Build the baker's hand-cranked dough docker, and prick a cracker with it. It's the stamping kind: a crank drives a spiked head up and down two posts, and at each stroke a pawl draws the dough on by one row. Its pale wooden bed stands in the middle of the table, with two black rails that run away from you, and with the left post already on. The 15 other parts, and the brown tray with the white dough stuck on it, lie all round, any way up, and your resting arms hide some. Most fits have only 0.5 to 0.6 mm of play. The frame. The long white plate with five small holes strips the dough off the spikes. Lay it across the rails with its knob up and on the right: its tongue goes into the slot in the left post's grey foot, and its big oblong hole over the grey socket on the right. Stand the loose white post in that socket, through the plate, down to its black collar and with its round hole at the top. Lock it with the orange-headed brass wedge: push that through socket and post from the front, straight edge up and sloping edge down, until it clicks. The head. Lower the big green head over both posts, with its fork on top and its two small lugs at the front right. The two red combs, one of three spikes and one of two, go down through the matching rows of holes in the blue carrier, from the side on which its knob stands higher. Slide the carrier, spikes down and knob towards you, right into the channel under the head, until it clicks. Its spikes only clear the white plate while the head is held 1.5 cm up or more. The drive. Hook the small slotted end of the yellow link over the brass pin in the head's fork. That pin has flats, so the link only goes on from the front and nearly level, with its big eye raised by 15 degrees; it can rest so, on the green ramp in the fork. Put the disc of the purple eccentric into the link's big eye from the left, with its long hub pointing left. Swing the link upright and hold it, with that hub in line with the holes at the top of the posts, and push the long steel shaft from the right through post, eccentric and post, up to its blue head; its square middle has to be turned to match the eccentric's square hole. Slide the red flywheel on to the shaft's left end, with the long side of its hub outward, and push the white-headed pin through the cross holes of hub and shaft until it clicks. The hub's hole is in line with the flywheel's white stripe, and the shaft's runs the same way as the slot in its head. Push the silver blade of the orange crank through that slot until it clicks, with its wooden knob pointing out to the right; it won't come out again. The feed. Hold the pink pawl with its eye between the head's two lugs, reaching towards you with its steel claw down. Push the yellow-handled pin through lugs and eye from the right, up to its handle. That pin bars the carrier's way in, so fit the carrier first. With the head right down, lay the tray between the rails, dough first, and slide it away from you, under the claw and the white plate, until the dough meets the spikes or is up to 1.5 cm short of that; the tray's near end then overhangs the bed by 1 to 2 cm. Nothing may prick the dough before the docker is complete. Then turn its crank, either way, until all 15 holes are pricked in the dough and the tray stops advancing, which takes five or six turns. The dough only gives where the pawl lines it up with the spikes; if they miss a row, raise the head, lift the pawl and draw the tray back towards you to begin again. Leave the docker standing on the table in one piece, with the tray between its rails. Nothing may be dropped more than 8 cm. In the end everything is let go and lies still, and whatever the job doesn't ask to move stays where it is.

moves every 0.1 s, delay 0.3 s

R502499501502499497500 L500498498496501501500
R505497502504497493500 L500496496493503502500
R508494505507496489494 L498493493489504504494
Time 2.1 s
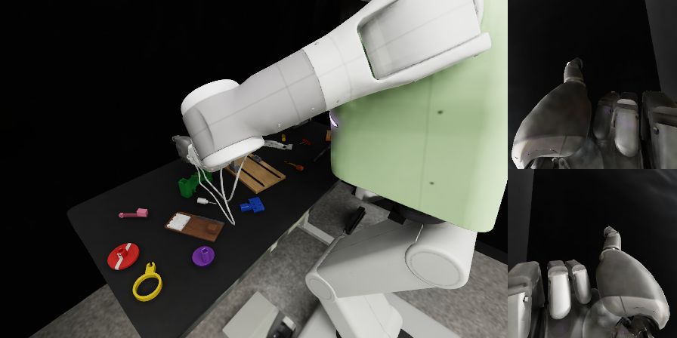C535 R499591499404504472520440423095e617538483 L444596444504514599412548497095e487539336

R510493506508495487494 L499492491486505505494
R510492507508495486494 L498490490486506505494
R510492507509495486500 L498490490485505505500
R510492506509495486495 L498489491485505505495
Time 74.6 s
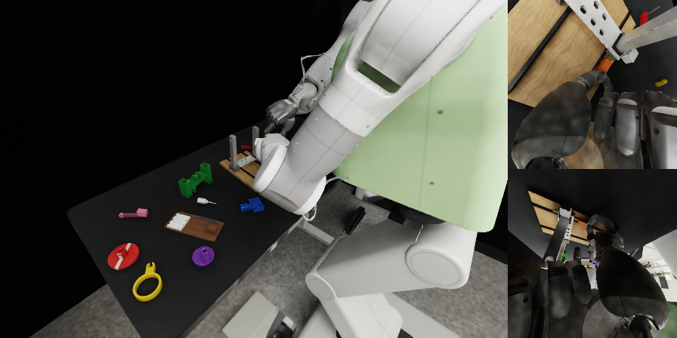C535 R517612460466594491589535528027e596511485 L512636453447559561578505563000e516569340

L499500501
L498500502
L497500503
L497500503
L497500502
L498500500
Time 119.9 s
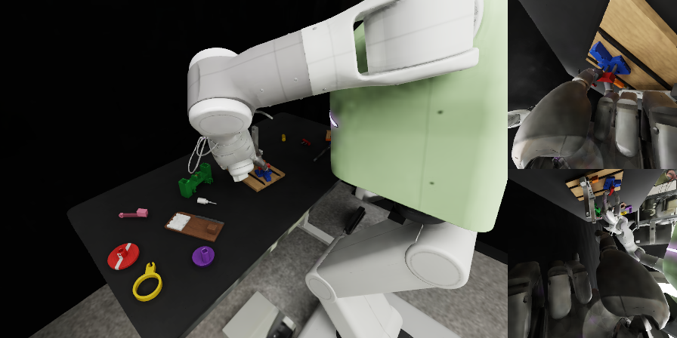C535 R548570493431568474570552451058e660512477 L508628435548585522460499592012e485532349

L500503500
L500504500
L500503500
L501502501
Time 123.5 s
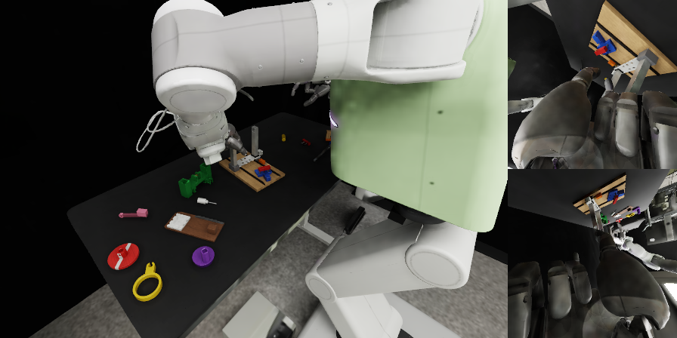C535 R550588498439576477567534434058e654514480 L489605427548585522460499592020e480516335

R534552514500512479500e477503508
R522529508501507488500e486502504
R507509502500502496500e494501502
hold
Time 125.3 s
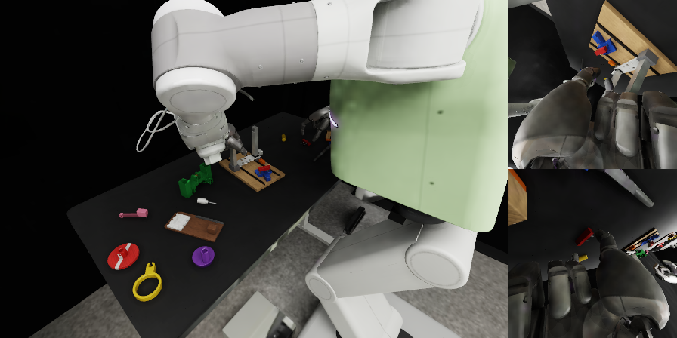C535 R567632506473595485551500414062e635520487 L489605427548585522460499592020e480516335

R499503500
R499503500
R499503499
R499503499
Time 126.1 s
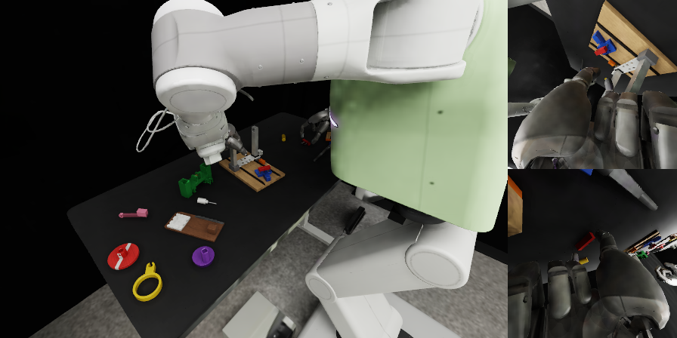C535 R567635506473595485551500414062e633522487 L489605427548585522460499592020e480516335

R499503499
R499503500
R499503500
hold
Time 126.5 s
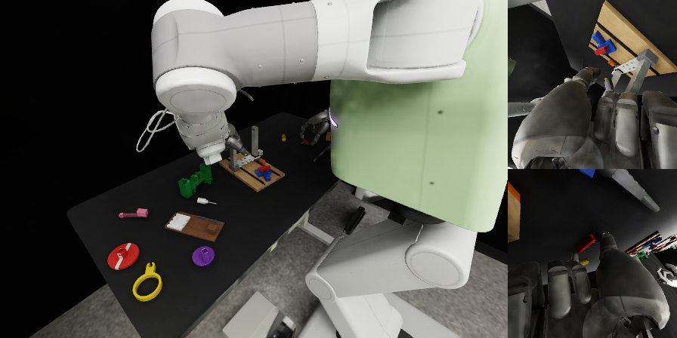C535 R567637506473595485551500414062e632523487 L489605427548585522460499592020e480516335

hold
R499501500
hold
hold
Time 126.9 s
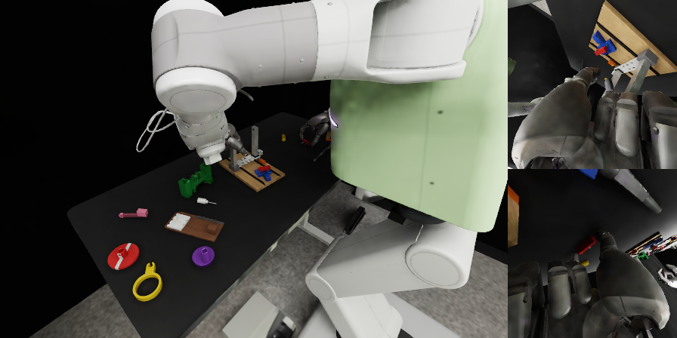C535 R566638506473595485551500414062e631524487 L489605427548585522460499592020e480516335

hold
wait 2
R499500499500500500490
R497500499500500500490
R497500500500500500486
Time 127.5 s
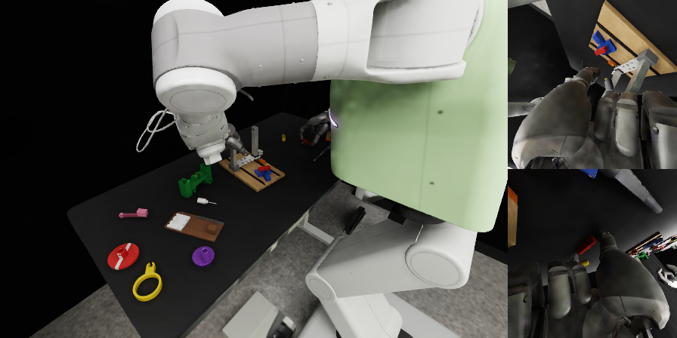C535 R566638506473595485551500414062e631524487 L489605427548585522460499592020e480516335

R498500500500500500490
R499500499500500500460
R500500500500500500460
R500500500500500500460
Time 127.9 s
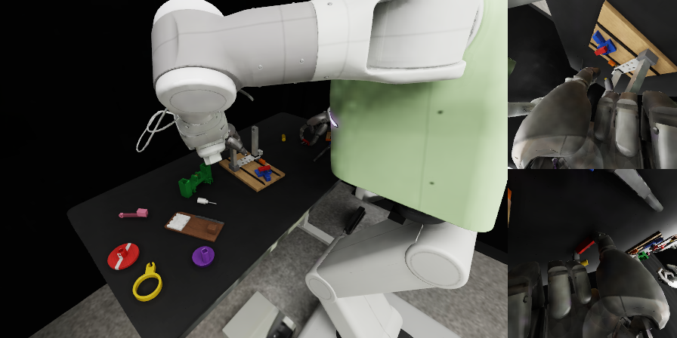C535 R565638505473595485551501414047e630524487 L489605427548585522460499592020e480516335

R500500500500500500460
hold
hold
hold
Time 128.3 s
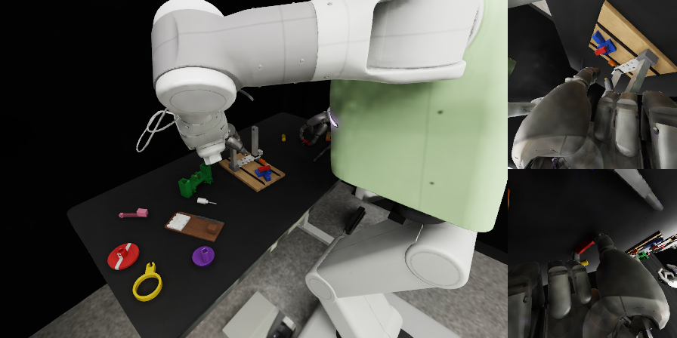C535 R565638505473595485551501414045e631524487 L489605427548585522460499592020e480516335

R500493500
R500486500
R501477501
R501471501
R500475503
R500482502
R500491501
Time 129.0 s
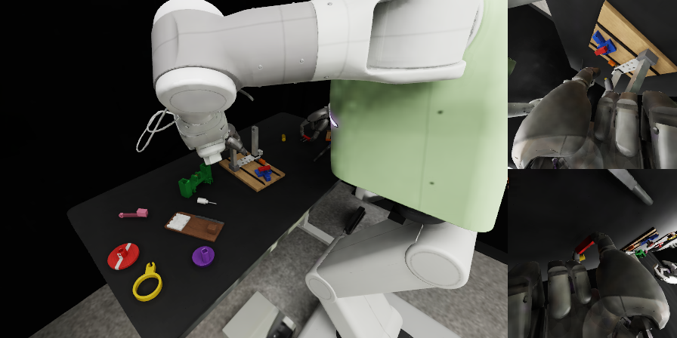C535 R565630505473595484551500414045e635520487 L489605427548585522460499592020e480516335

R501497501
R501500500
hold
hold
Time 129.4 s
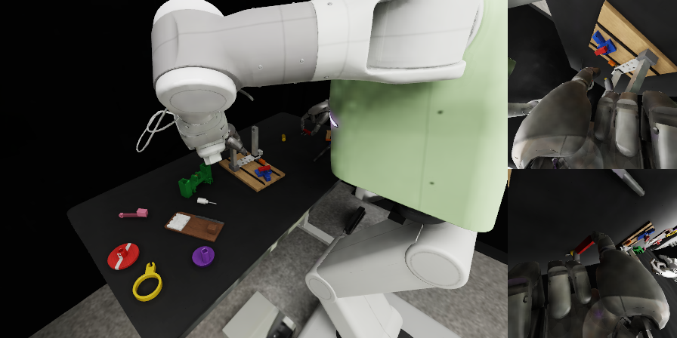C535 R565624505473595485551501414045e640516486 L489605427548585522460499592020e480516335

hold
R500500500e500500500
R498501497499500500490e499501500
R495502493496501501490e498502500
R492502489494502501490e497503501
R490502485493502501490e496503501
R488502481491503502490e495504501
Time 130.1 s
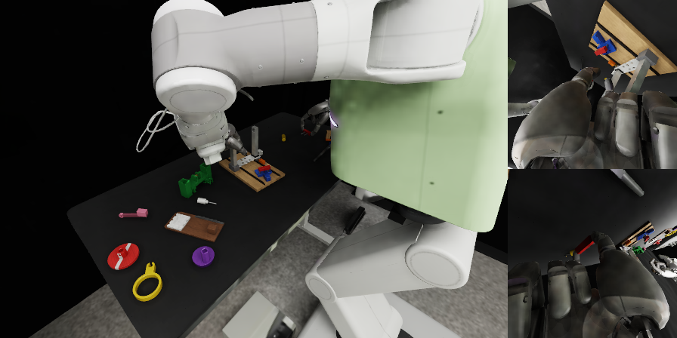C535 R565624504473595483551499414045e639516486 L489605427548585522460499592020e480516335

R486503478489503502490e494506501
R484503474487503502490e493507501
R482502470485504502490e493508501
R480501466484505503490e492509500
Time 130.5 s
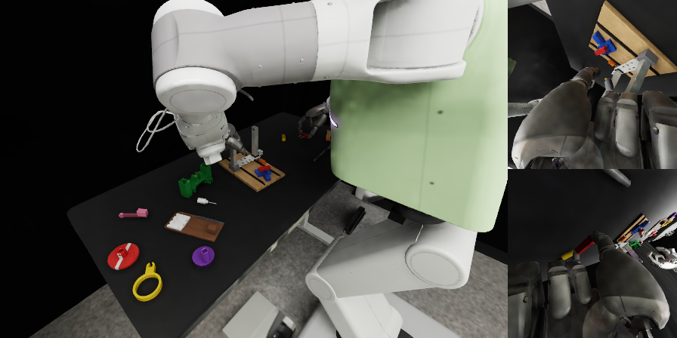C535 R560625497469591473547490412045e638518487 L489605427548585522460499592020e480516335

R479499462482505503490e492510500
R477497460480505503490e492512499
R476495457479505504490e491513499
R475493454477505504490e491514498
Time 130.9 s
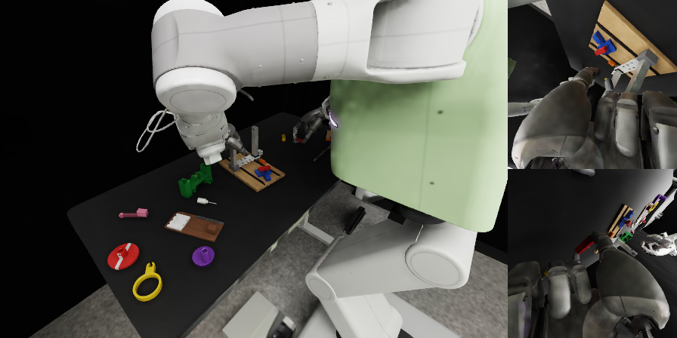C535 R551626484463581455541471414045e634522487 L489605427548585522460499592020e480516335

R474489453476506504490e491516497
R473485452474507505490e492516496
R473481452473507505490e492518495
R473478453472508505490e493518494
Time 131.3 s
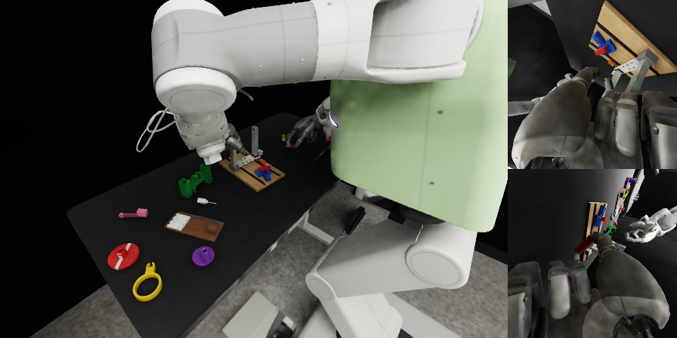C535 R540622465454560434536445425045e630527486 L489605427548585522460499592020e480516335

R473474456470509505490e493519493
R473470460469509505490e494520492
R474467465468509505490e494521491
R475466470468510505490e495521490
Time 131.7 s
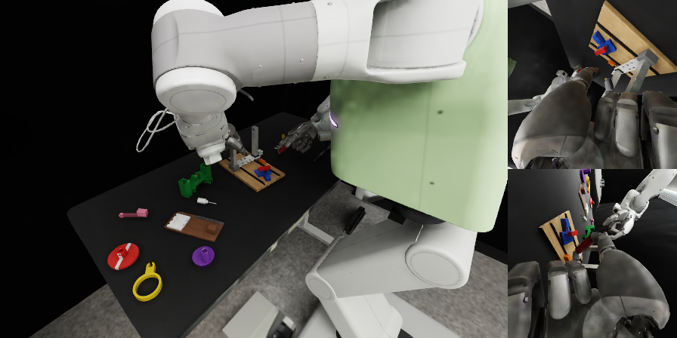C535 R528613445441524423533420450045e627535484 L489605427548585522460499592020e480516335

R476465476467512505490e496522488
R477465483466513504490e497522487
R479466490466513504490e498521486
R482469497466514504490e499521485
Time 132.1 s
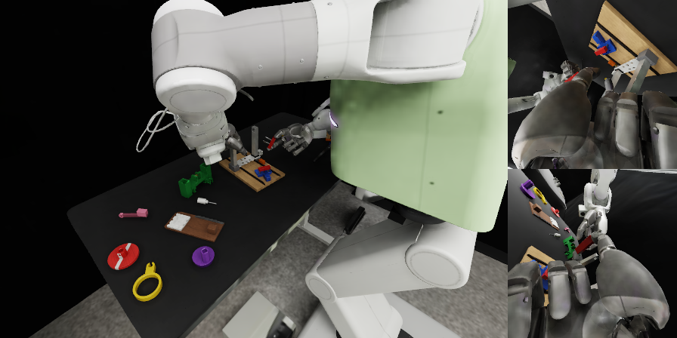C535 R516598431429482432535407489045e625544480 L489605427548585522460499592021e480516335

R484473504466515503490e501521484
R486477510467516502490e502520483
R489482515467516501490e503519482
R493489518466516500490e504518481
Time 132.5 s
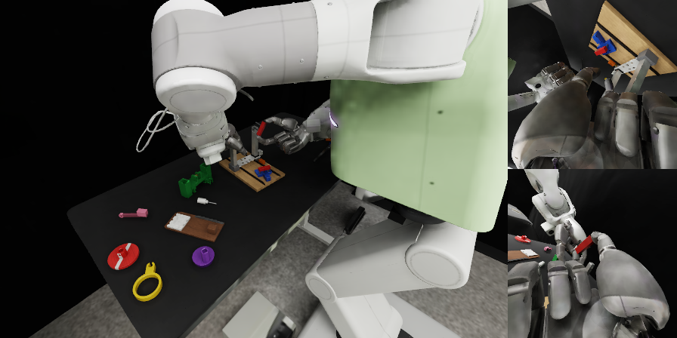C535 R507583429420450468542414529045e624553473 L489605427548585522460499592021e480516335

R496495521467517500490e505517481
R499501522468517499490e505516480
R503507522469516498490e506515480
R506512521470516497490e507514480
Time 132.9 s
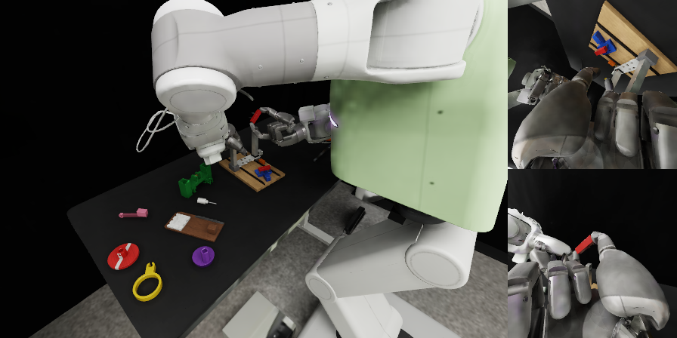C535 R503576436419445517554437556045e626561466 L489605427548585522460499592021e480516335

R508516520471515497490e507513480
R510519517472515497490e507511480
R512522514473515496490e507510480
R514524511474513496490e507509481
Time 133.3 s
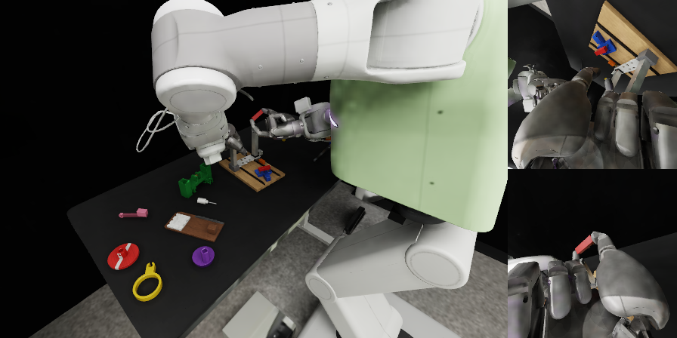C535 R504580447427466559568465564045e628568457 L489605427548585522460499592021e480516335

R515525508475512496490e508507482
R515524505477512495490e506507483
R515523503479511495490e506506484
R515521501481509496490e506505485
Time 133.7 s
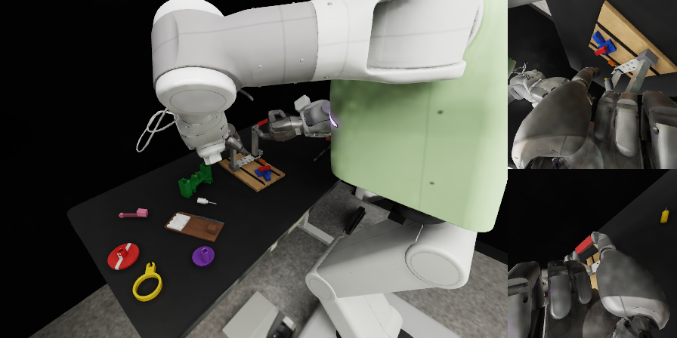C535 R510590453441500581580486558045e631572449 L489605427548585522460499592021e480516335

R514519498483508497490e506504486
R513518497485508497490e505503488
R511515497487507497490e504503490
R509512497489505497490e503502491
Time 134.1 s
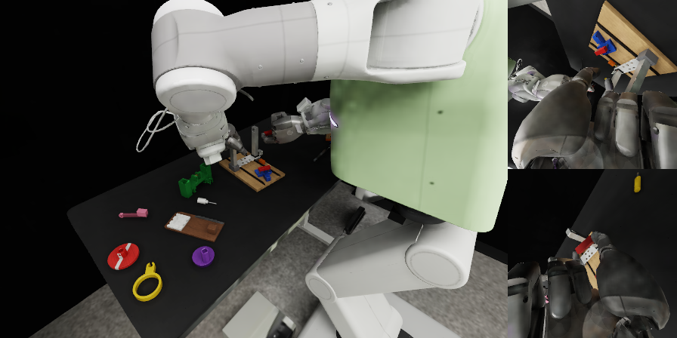C535 R516600454455530584588497548045e634574442 L489605427548585522460499592021e480516335

R508509497491504498490e503501493
R506506498494503499490e503501495
R503504499497501499490e501501497
Re500500499
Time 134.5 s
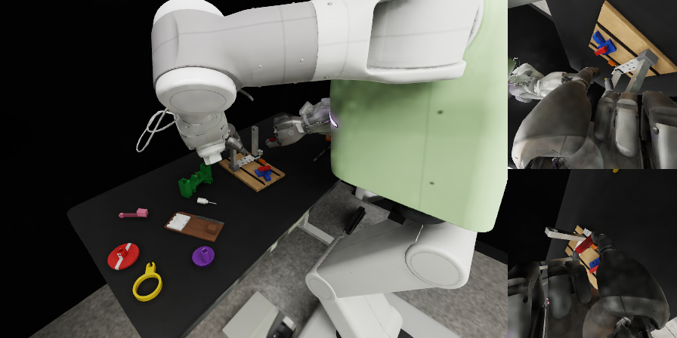C535 R521606453465547581592501539045e636575438 L489605427548585522460499592021e480516335

hold
hold
hold
hold
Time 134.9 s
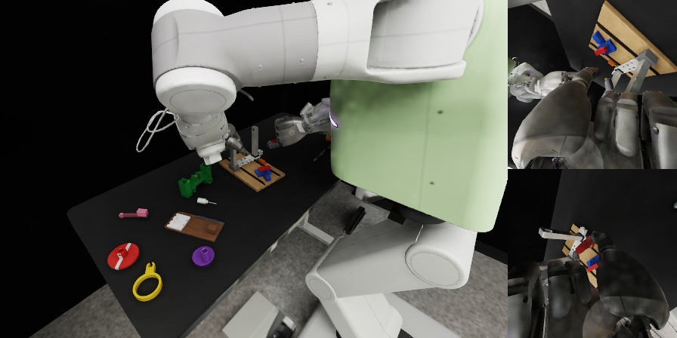C535 R522607452467551579593502538045e636576436 L489605427548585522460499592021e480516335

R496505497e495502498
R485517490499501500490e484505496
R474527481e472507494
R469529476e467506492
R471524478e469505492
R481513485e479502495
R492503494e492501499
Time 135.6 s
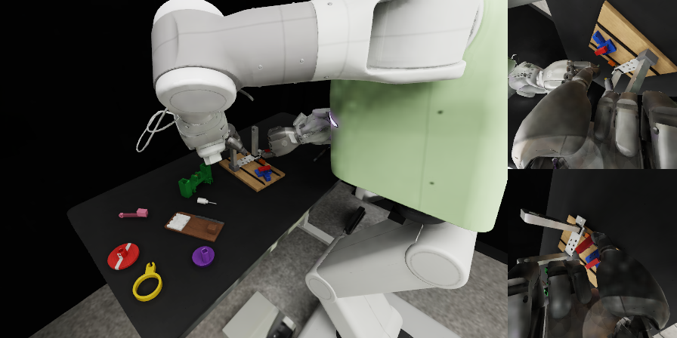C535 R514616446468552579593502537045e629577435 L489605427548585522460499592021e480516335

R498500499
hold
hold
hold
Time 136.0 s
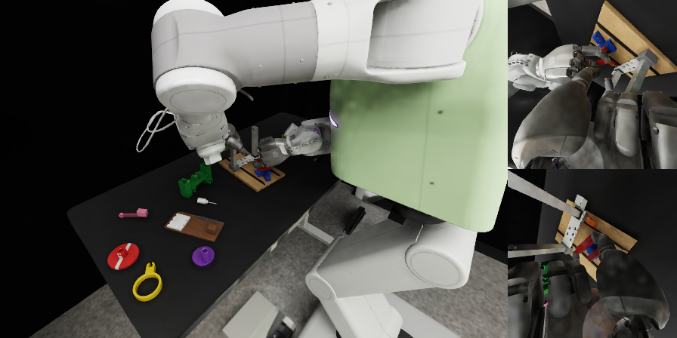C535 R508622441467552579593502537045e621578433 L489605427548585522460499592021e480516335

R500501500501500500490
R500502500
R500502500501500499490
R500503499501500498490
R500502499
hold
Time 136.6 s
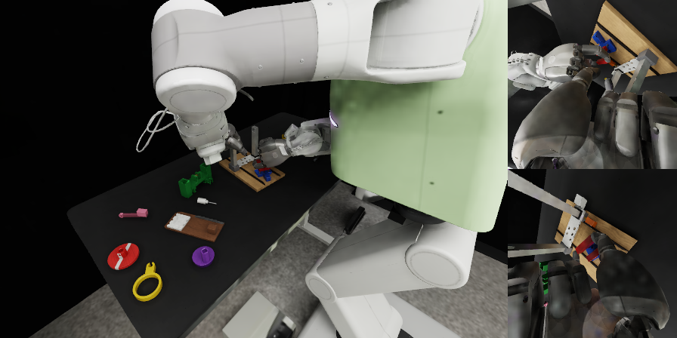C535 R508622441468551579593502537045e621578433 L489605427548585522460499592021e480516335

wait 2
R500502500
R500503500
R500503500
R500504500501500500490
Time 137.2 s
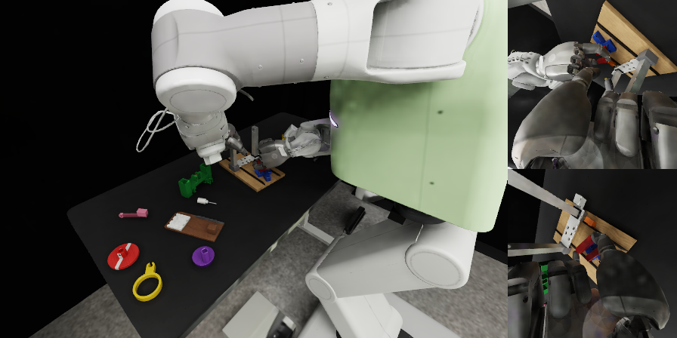C535 R508623441469551580593500537045e620578432 L489605427548585522460499592021e480516335

R500503500
R500502500
R500503500
R500503500
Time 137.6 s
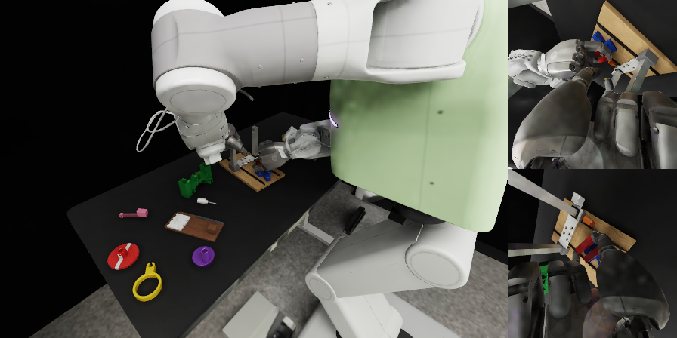C535 R508625441469551580593499537045e620579432 L489605427548585522460499592021e480516335

R500503499e498499505
R500502499e498499506
R500502501
R500504501
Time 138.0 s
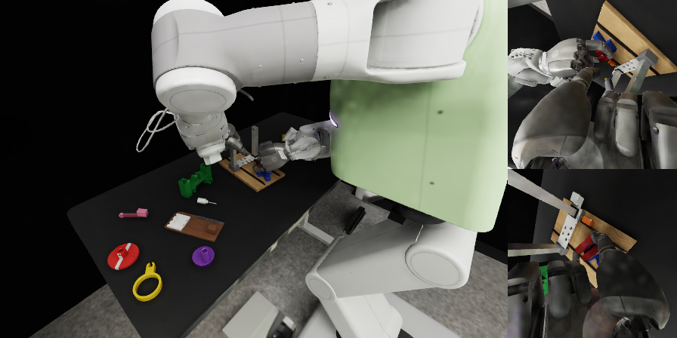C535 R508626441469551580593499537045e619579432 L489605427548585522460499592021e480516335

R500504500
R500503500
hold
hold
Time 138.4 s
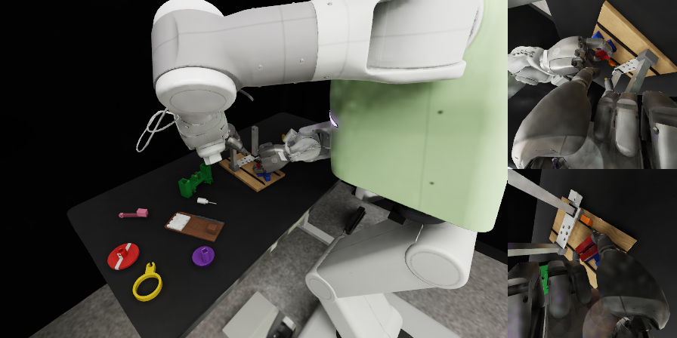C535 R508627441469550580593499537045e619578433 L489605427548585522460499592021e480516335

R500500500
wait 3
R500500500500500500514
R500500500500500500510
R500499500500500500513
R501498501500500500508
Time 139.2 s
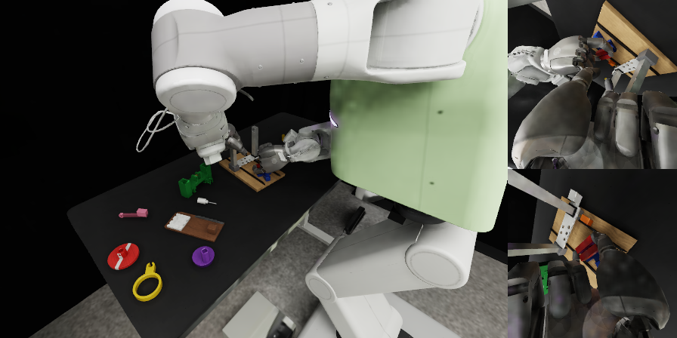C535 R508627441469550580593500537045e619578433 L489605427548585522460499592021e480516335

R502495498
R501496497e499499506 Le500500500
R501496496
R500496499e499498507 Le500500500
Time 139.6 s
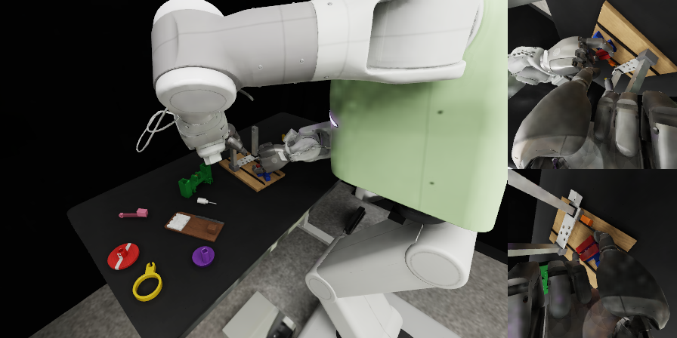C535 R508626441469551580593500537055e619578434 L489605427548585522460499592021e480516335

R502495496
R502495498e500498506 Le500500500
R502494495
R501494497e498498507 Le500500500
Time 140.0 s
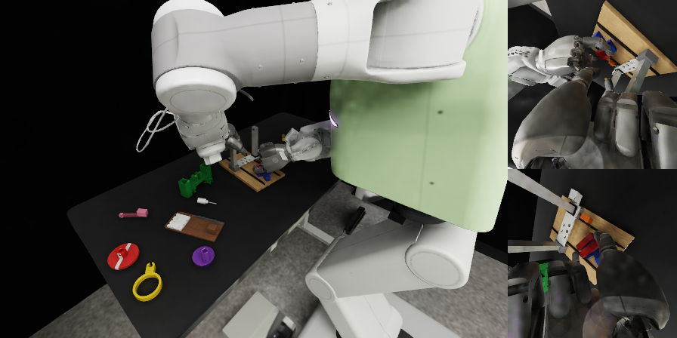C535 R509625439469551580593499537055e619578436 L489605427548585522460499592021e480516335

R502492495
R501493497e498498507 Le500500500
Re496497509 Le500500500
R501493497
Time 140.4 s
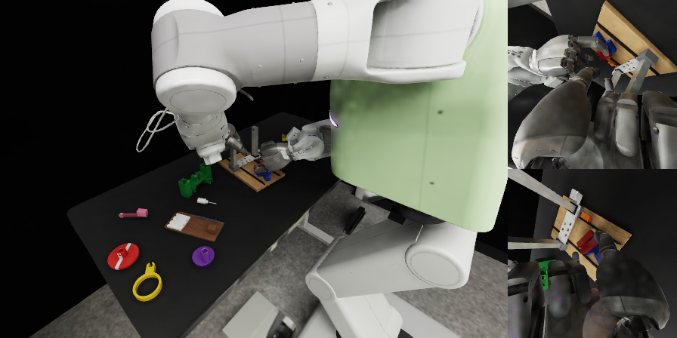C535 R510623437469551580593499537055e618577438 L489605427548585522460499592021e480516335

R502491495
R501496498e498498506 Le500500500
R501497499
R500496500
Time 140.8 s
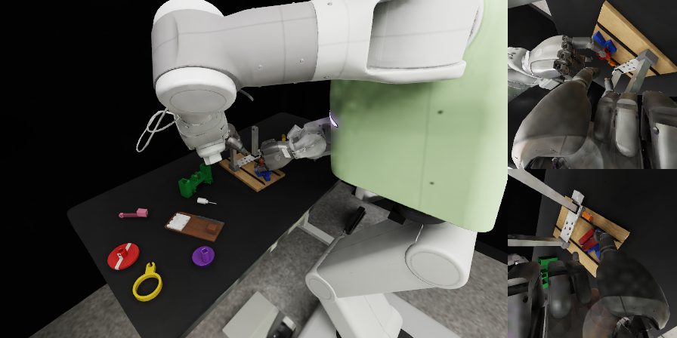C535 R510620435469551580593499537055e618576441 L489605427548585522460499592021e480516335

hold
hold
hold
L488503499500496500500e500503498
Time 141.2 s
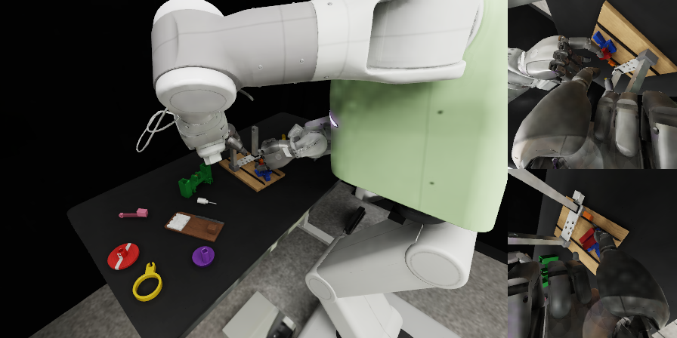C535 R511619434469551580593499537055e617576442 L489605427548585522460499592021e480516335

L458510494500485500500e501509492
L425518483499474500500e503516485
L405523467498467500500e505520481
L404524451497466501500e506519480
L420520446497471502500e506514482
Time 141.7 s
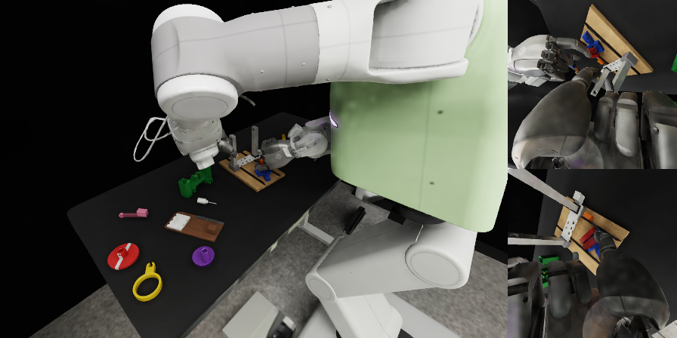C535 R511619435469551580593499537055e617576442 L476608425544585529446499584021e480519332

L451512461499481501500e504509489
L482505485500493500500e502504496
L498501498
hold
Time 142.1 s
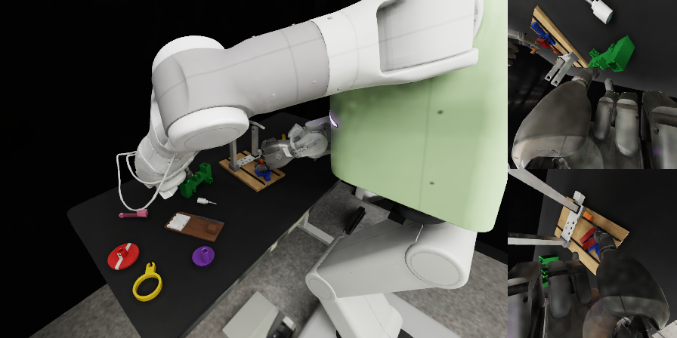C535 R511619435469551580593500537055e617576442 L439616406526587543414500552021e482525325

hold
hold
L500506502500500500527
L501511503500500500527
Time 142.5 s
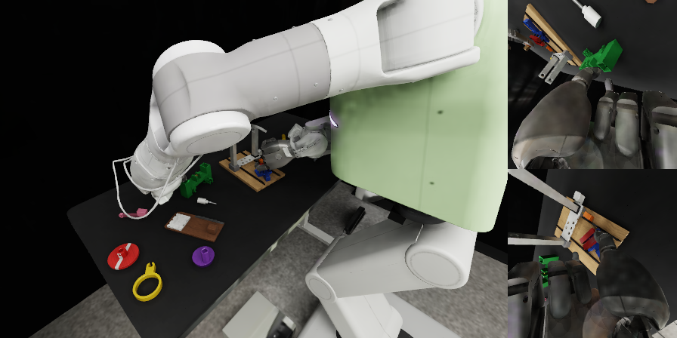C535 R511619435469551580593499537055e617576442 L437617404524587544413500549021e483526324

L503512505500500500512
L502512505
L503513505
L503513505
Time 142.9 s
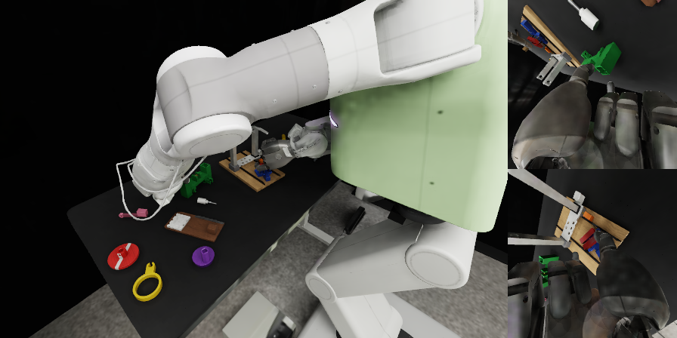C535 R511619435469551580593499537055e617576442 L437620404524587543413500549046e483528326

L502508503
L502506503
L501506503
L502505502
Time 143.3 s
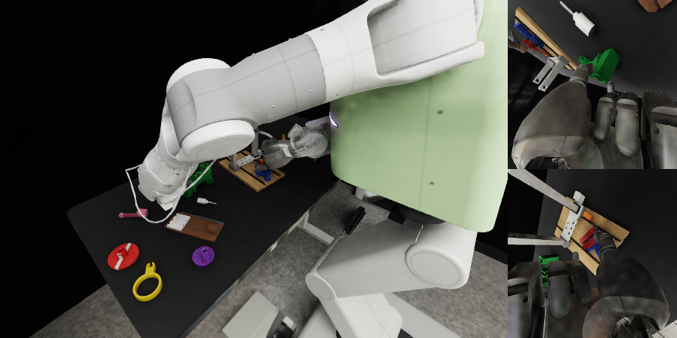C535 R511619435469551580593499537055e617576442 L437625406524587543413500549046e484532330

L501503501
L500501502500501499490
L500500503500501499490
L501500503500500500485
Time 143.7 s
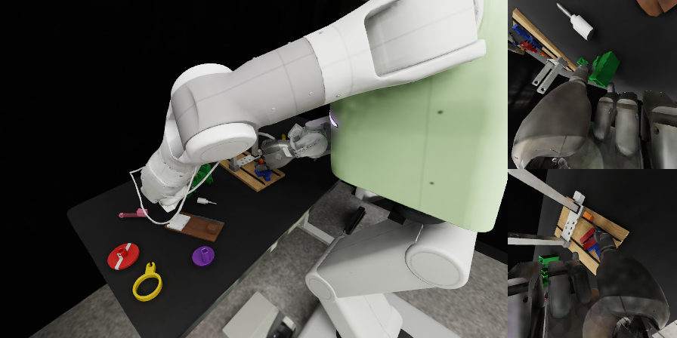C535 R511619435469551580593499537055e617576442 L438627407524587543413500549046e485534331

L501500502500500500490
L500499501501500500471
L500499501501500500474
L500500500500500500474
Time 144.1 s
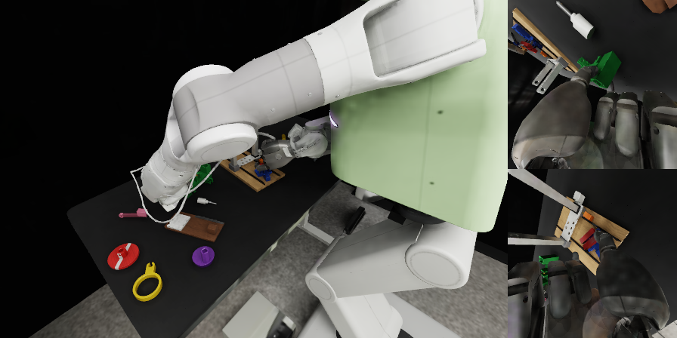C535 R511619435469551580593499537055e617576442 L438628408525587543413501549031e485534332

L500500500500500500474
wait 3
L500487500
L500474500
L497458499
L498448499
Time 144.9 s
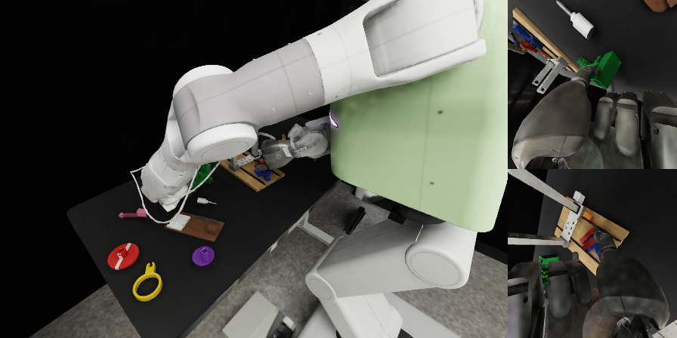C535 R511619435469551580593499537055e617576442 L438627408525587543413501550030e484533331

L496444499
L497445498
L498445499
L498445499
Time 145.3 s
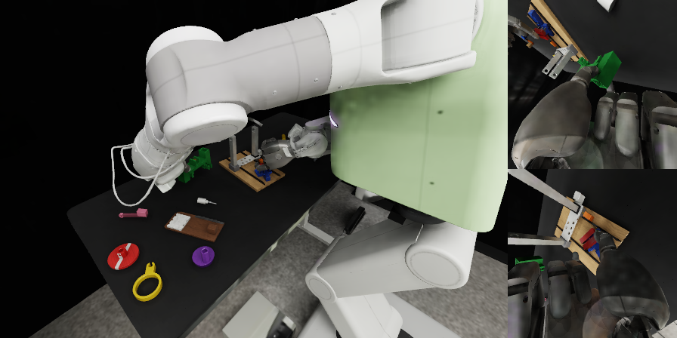C535 R511619435469551580593499537055e617576442 L439608408526586543413501550030e482521322

L498455499
L498466499
L499484499
L499496500
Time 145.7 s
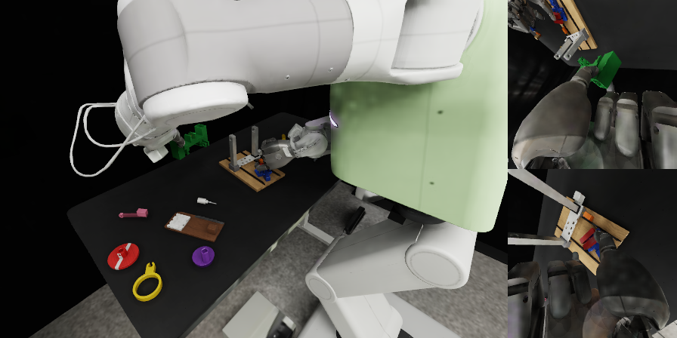C535 R511619435469551580593499537055e617576442 L439585408525587543413501550030e483511312

L500500500
hold
hold
L509502513500502500490e497500507
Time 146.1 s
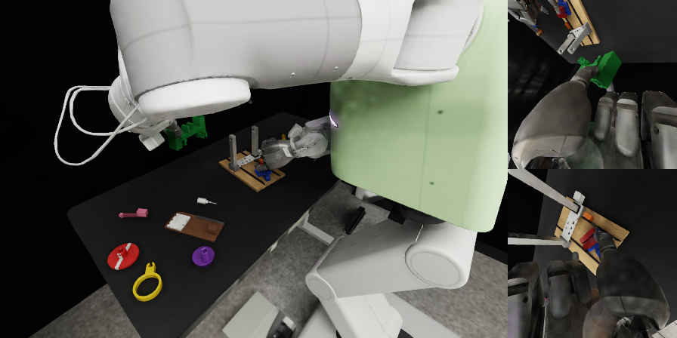C535 R511619435469551580593499537055e617576442 L438579408525586544413500549030e484508311

L535505544500509500490e491500527
L567507574501517500490e487500547
L586508581501520499490e489500558
L585508566500518499490e494499554
L559505540500512500490e498499536
L524501515500505500490e500500514
